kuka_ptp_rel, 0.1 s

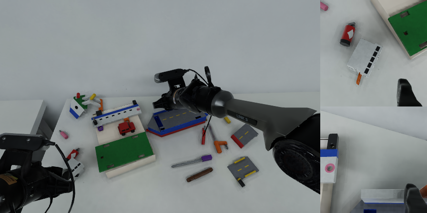R joints 35 133 -103 -24 23 33, 524 14 97, 65 25 -72, 34 -94 -1, 24. L joints -1 52 -30 -10 35 12, 228 265 177, 61 -8 -79, -13 -99 0, 27. Camera 37 36 585, 68 1 -73, -1 -100 -3

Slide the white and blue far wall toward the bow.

R: PTP_REL {A1 -0.03, A2 -0.06, A3 0.02, A4 0.06, A5 0.04, A6 -0.06}
R: GRIP(22.5)
